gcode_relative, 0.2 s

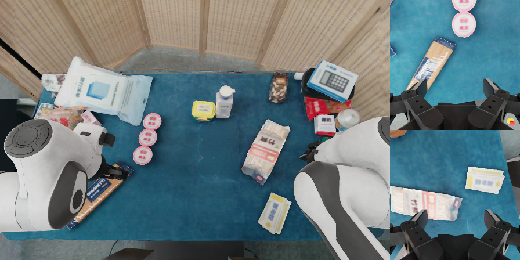R 379 -308 232, 0 3 -100, -95 30 1, 85. L 337 254 232, 0 0 -100, -13 -99 0, 85. Camera 243 -10 879, 36 3 -93, 7 -100 0

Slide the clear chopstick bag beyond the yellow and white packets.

T1 G91 G1 X0.0 Y0.0 Z0.0 A-0.1 B0.0 C-0.2 S84.6
T2 G91 G1 X0.0 Y0.0 Z0.0 A0.0 B0.0 C0.0 S85.0
